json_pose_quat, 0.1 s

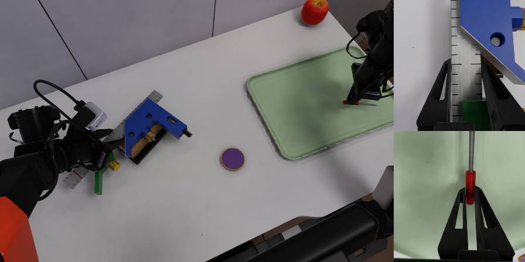R 279 -436 41, -12 8 -99, -83 54 15, 9. L 408 162 81, 34 -64 -69, -88 -47 0, 30. Camera 91 90 687, 38 -17 -91, -40 -92 0
{"right": {"position": [0.279, -0.436, 0.041], "rotation": [0.036, 0.475, -0.877, -0.064], "gripper": 0.009}, "left": {"position": [0.408, 0.162, 0.081], "rotation": [0.202, 0.788, -0.475, 0.336], "gripper": 0.030}}

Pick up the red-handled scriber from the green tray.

{"right": {"position": [0.278, -0.436, 0.033], "rotation": [0.037, 0.478, -0.875, -0.069], "gripper": 0.000}, "left": {"gripper": 0.000}}
